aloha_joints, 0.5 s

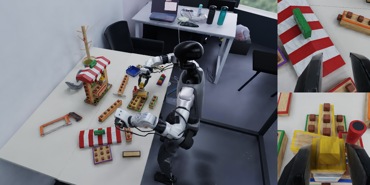R joints -55 -59 46 7 48 11 58, 295 -55 108, 6 88 -48, 100 -7 0, 31. L joints -11 72 31 -4 -82 65 0, 318 302 148, 79 -16 -59, -4 -98 20, 26. Camera 13 864 972, 23 -68 -70, -95 -31 0
[-0.185, 1.248, 0.541, -0.073, -1.432, 1.132, -0.005, 0.32, -0.968, -1.035, 0.804, 0.117, 0.830, 0.186, 1.005, 0.38]

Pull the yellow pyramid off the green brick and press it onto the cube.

[-0.366, 0.952, 0.238, 0.300, -1.016, 0.651, 0.311, 0.30, -0.974, -1.033, 0.804, 0.120, 0.828, 0.186, 1.005, 0.23]
